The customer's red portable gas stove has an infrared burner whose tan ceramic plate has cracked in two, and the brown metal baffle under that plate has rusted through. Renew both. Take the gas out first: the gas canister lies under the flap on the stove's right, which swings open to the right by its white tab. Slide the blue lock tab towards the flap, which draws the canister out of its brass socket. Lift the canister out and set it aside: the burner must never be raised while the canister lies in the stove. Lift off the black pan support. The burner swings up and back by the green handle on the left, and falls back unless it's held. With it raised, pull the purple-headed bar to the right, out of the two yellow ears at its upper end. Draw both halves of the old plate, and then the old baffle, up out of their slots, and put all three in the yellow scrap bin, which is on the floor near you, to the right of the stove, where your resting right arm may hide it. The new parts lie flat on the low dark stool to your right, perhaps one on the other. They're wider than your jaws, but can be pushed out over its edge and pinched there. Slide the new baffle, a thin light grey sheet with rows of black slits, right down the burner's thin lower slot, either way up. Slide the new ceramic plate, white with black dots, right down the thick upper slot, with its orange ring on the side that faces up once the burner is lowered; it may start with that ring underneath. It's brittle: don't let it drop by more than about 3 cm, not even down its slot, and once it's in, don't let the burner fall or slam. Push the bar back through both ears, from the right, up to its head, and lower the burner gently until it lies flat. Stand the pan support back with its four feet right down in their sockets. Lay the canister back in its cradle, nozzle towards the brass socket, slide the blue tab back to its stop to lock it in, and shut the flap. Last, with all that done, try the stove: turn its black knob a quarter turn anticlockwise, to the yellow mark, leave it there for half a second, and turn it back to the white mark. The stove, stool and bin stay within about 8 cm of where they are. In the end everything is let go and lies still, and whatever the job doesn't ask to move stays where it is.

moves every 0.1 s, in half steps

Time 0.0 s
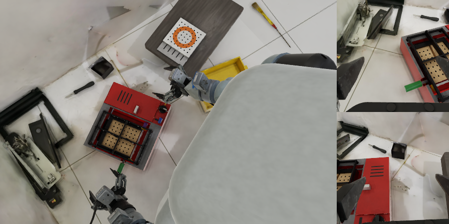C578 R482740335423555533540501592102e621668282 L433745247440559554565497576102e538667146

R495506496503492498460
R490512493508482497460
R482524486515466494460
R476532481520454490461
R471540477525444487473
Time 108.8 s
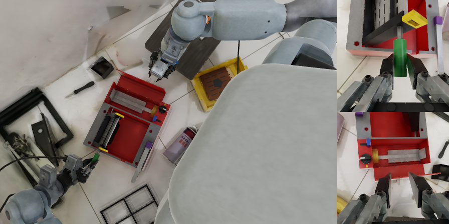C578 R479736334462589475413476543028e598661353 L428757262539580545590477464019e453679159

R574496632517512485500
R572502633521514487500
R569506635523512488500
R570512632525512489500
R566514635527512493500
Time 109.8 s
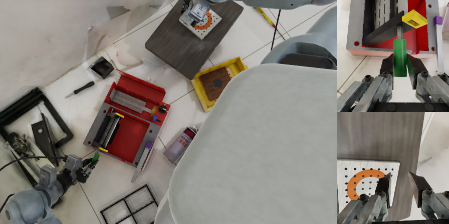C578 R510741401473593524419465547028e610638355 L428757262539580545590477464019e453679159

R546518593520510497500
R532512568516506498500
R526512543509506499500
R514506519
R508504507
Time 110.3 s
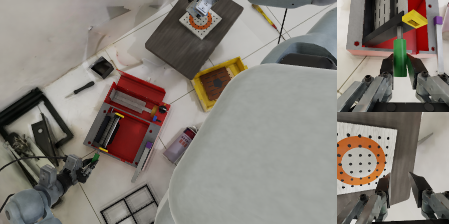C578 R517743416476590536421460547028e610639354 L428757262539580545590477464019e453679159

hold
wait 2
R492510516500500497500
R485522531
R475530548498500497500
R473538552
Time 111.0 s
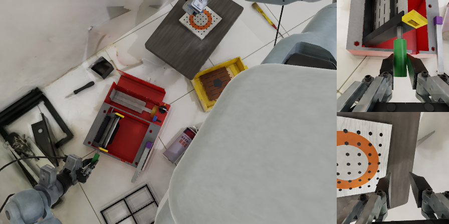C578 R514748422477591535421462547028e605642358 L428757262539580545590477464019e453679159

R478534541499502498500
R487534522
R496532508
R501532502
R511522492
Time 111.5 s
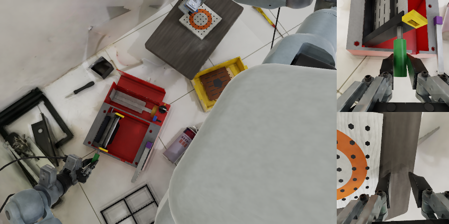C578 R512756426478591535421462548028e600651358 L428757262539580545590477464019e453679159

R519510486
R527504483
R527502483
R531504478
R536506474
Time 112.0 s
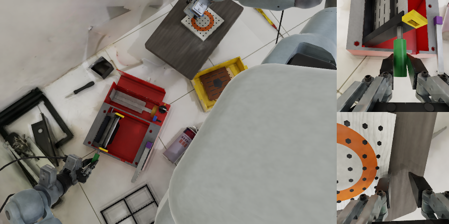C578 R516757423477591535421462548028e603647357 L428757262539580545590477464019e453679159

R540506470
R544504468
R545504467
R545504467
R545504467
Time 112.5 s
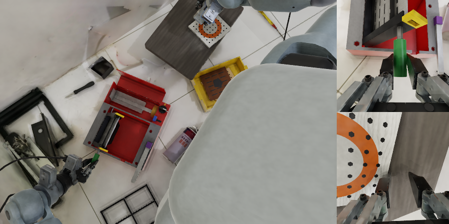C578 R525757417477591535421462548028e609638355 L428757262539580545590477464019e453679159

R544504465
R539504469e522476486
R534504472e519484486
R520480483
R505458494
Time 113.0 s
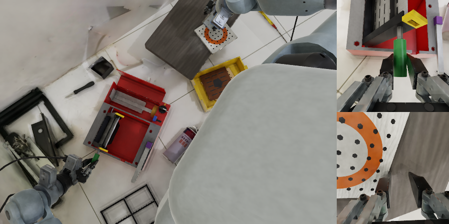C578 R534755411479591534421463549028e617634348 L428757262539580545590477464019e453679159

R502436476503498518500
R513428451504498536500
R542462422503502548500
R544484421503500552500
R553506414501500549500
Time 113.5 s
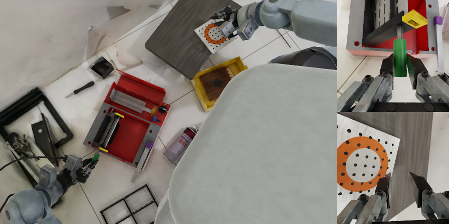C578 R538744397446575537439434545028e633636318 L428757262539580545590477464019e453679159

R554508421503502548500
R554512421501502546500
R553514424500502544500
R551514431501502542500
R546514434502500540500
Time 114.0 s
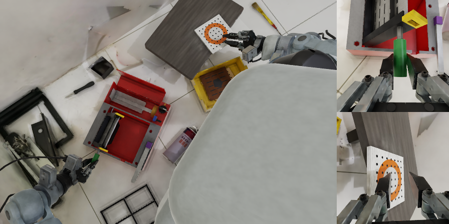C578 R548744378419545538472414541028e636641297 L428757262539580545590477464019e453679159

R532528459501502524500e493524500
R518544484499502508500e493516528
R502526496
R503512498
hold
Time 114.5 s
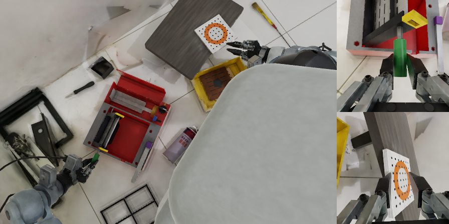C578 R551749374416539539479412542028e634645298 L428757262539580545590477464019e453679159

hold
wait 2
R501506502508498504500
R502512503516498508500
R506524505521498512500
R510528507526496516500e470562530
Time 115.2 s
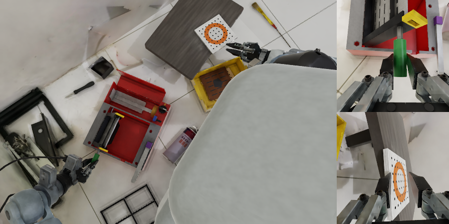C578 R551750374413530540483407532028e632651298 L428757262539580545590477464019e453679159

R513532511529498516500e461568538
R512538506527496513500
R506534508521496512500
R503528515520498510500
R497518522514500505500
